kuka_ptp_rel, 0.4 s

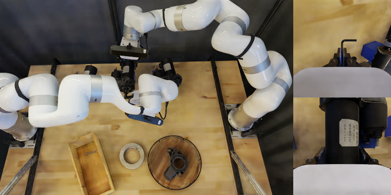R joints 139 -44 -173 102 20 65 -131, 296 16 97, -36 16 -92, 8 99 14, 63. L joints -5 56 14 123 4 100 104, 88 3 91, 22 55 -81, 7 82 57, 4. Camera -324 -67 998, 43 -1 -90, -4 -100 -1

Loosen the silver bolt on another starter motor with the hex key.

R: GRIP(22.0)
L: PTP_REL {A1 0.54, A2 0.41, A3 0.05, A4 0.72, A5 0.17, A6 0.19, A7 0.52}
L: GRIP(1.5)
